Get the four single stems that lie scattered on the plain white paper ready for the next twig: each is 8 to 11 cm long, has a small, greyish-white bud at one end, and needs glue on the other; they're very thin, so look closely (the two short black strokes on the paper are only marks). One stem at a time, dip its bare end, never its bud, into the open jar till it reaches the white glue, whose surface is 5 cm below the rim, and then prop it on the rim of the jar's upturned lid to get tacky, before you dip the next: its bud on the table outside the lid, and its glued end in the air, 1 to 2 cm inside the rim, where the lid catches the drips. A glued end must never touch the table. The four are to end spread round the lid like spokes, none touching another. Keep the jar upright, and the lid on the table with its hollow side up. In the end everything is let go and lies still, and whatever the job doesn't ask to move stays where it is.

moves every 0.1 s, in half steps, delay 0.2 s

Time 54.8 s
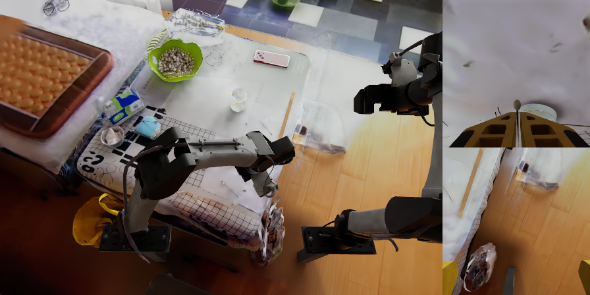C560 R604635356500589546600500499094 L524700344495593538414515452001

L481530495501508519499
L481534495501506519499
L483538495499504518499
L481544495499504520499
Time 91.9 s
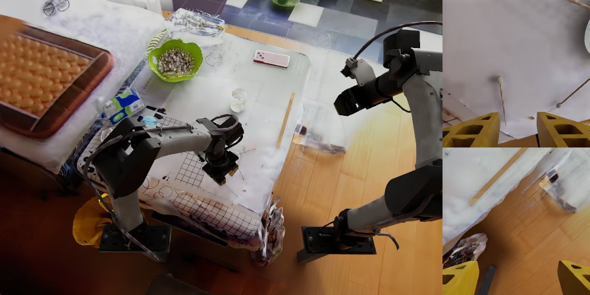C560 R593646367485591538591497541063 L507704334525596487570491570026

R524448465513536506510
R526448463513534506505
R518448470514526504500
R513452473514522504510
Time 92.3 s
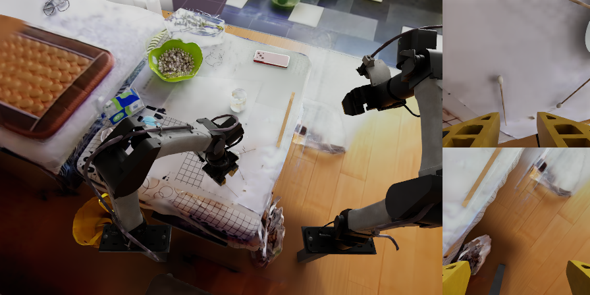C560 R599642363492591540598499522074 L507704334525596487570491570026

R509456475514520504510
R509458473514520504500
R507456475514518502500
R507456475514518502500
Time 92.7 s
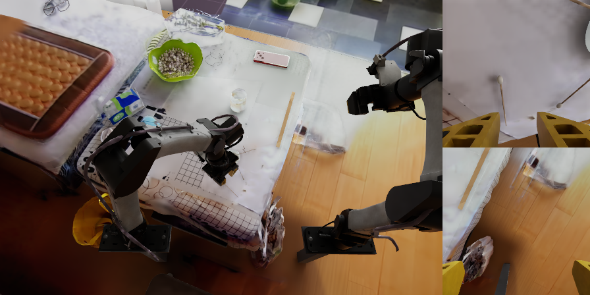C560 R602640361495591541599500511084 L507704334525596487570491570026

R504458478514514502500
R504460478514512502509
R504460478514512502509
R501462480514510502505
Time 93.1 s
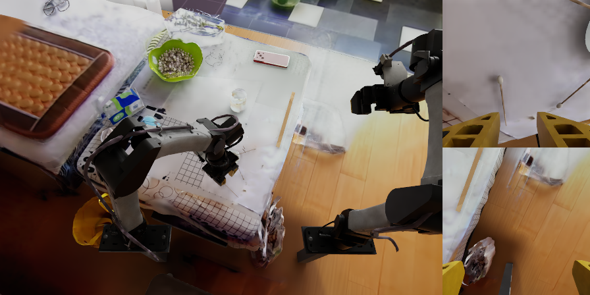C560 R603639359498591541600500504086 L507704334525596487570491570026

R498462483514506502500
R496464484513504499500
R495466486513504499500
R495466486513502499500
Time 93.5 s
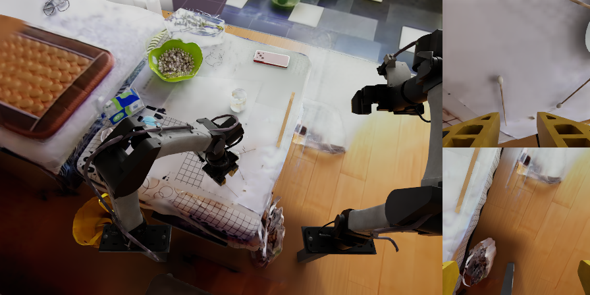C560 R604638358499591541600501501093 L507704334525596487570491570026

R493468486512502501500
R493472488512502501500
R496482493508502502500
R498494499
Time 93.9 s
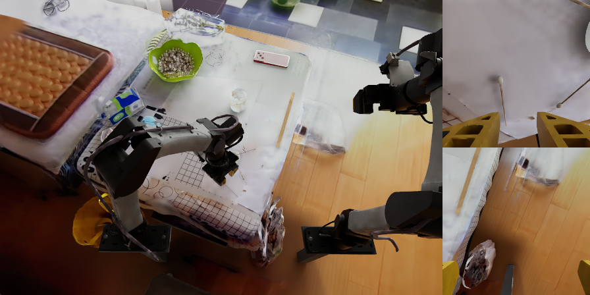C560 R604635357500589545600500500093 L507704334525596487570491570026

hold
R499504502
R499504502
R498504501
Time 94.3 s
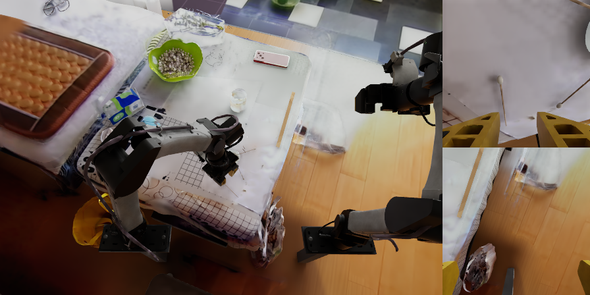C560 R604634356501588547600500499093 L507704334525596487570491570026

R497504503
R497504503
R498504501
R499504502
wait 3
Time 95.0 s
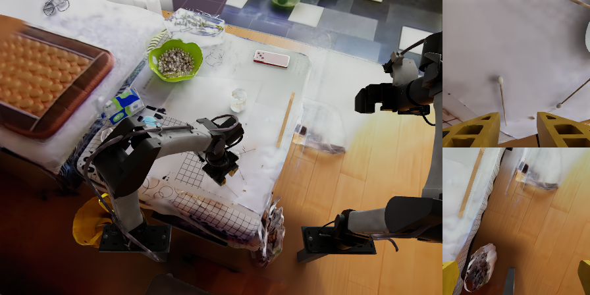C560 R604634356500588547600501499093 L507704334525596487570491570026

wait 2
L499504498498500501500
L497510495495502503500
L492524490492502506500
L489536487489502510500
L486544484486502513500
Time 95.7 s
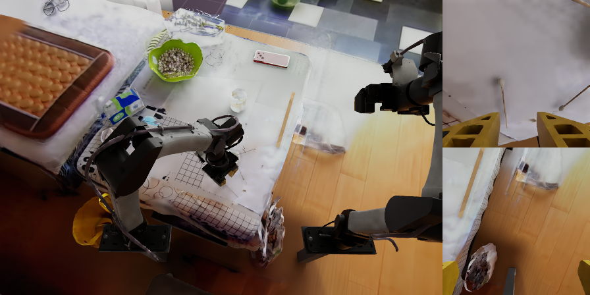C560 R604634356500588547600501499093 L506706333523596486571493571026

L482546481484500514500
L486534484487500511500
L489526487490502508500
L489526487490502508500
